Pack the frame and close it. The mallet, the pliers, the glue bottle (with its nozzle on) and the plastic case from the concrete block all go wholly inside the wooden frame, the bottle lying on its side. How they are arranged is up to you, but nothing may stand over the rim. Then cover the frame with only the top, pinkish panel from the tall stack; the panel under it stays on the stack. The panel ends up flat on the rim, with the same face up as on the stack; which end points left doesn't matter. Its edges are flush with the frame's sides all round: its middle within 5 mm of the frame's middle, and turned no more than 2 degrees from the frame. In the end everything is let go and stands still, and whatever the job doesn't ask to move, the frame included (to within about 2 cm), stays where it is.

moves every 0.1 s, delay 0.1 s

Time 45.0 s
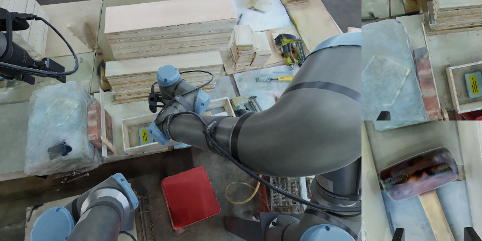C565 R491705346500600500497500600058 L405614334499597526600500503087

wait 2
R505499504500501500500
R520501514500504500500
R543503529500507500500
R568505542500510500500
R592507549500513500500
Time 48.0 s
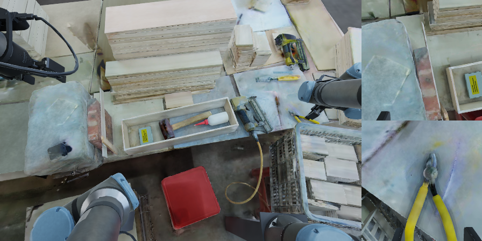C565 R658716352500600500569500572058 L405614334499597526600500503087

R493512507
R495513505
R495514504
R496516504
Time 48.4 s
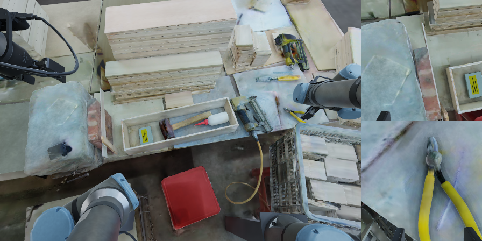C565 R655721354500600500569500572058 L405614334499597526600500503087

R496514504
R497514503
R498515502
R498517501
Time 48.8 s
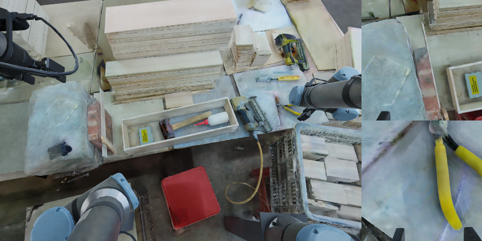C565 R654726355500600500569500572058 L405614334499597526600500503087

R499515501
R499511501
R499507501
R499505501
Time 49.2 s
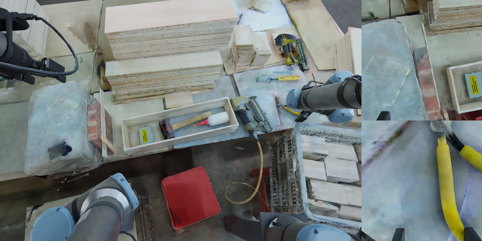C565 R654731355500600500569500572058 L405614334499597526600500503087

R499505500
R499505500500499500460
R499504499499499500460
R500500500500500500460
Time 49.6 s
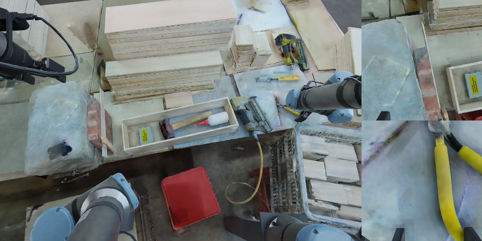C565 R655730356501600501569499572043 L405614334499597526600500503087

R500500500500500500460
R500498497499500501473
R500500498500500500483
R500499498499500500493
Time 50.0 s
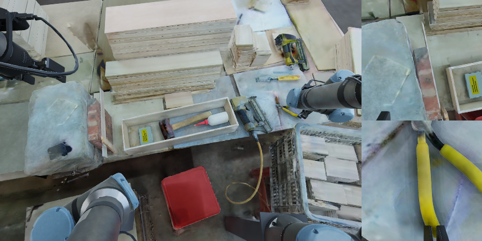C565 R655729356500600501569499572001 L405614334499597526600500503087

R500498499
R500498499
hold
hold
